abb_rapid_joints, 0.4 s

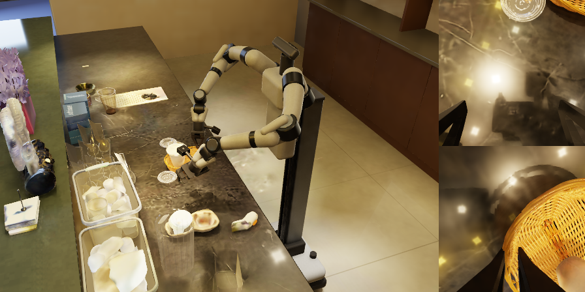R joints -38 75 -63 -117 -47 -24 -41, 340 -196 52, 11 24 -97, 41 87 26, 12. L joints -60 52 -68 -97 39 31 -34, 484 131 138, 22 -47 -86, -92 -38 -2, 88. Camera 831 1502 1261, -28 -78 -56, -94 34 0
T_ROB_R: MoveAbsJ [-38.0,75.2,-63.1,-116.8,-46.7,-24.1,-41.2], vmax, fine, tool0;
T_ROB_R: g_MoveTo 11.9;
T_ROB_L: MoveAbsJ [-60.0,51.6,-68.0,-97.0,39.0,31.2,-34.2], vmax, fine, tool0;
T_ROB_L: g_MoveTo 88.3;

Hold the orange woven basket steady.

T_ROB_R: g_MoveTo 2.1;
T_ROB_L: MoveAbsJ [-64.4,47.4,-67.2,-86.1,29.7,35.1,-46.5], vmax, fine, tool0;
T_ROB_L: g_MoveTo 89.8;
